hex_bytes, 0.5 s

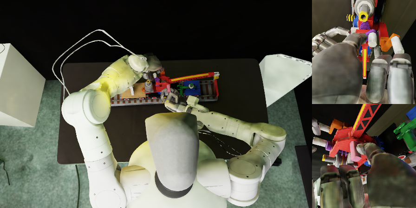R 50 1140 467, -19 17 97, 97 17 17, 13, tips -29 -86 195, -26 -104 195, -15 -76 99, 4 -80 92, 22 -87 79. L -20 1070 515, 0 100 -1, 64 0 77, 29, tips -34 86 195, -32 122 194, -12 79 97, 5 80 91, 24 86 80. Camera 1301, -1 95 32, 100 1 0

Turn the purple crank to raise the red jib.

800800800800800800FBC80080080080080080080080080080080080080080080080D7FF84C800800800AEB800800800800800800800800800800800800800800800
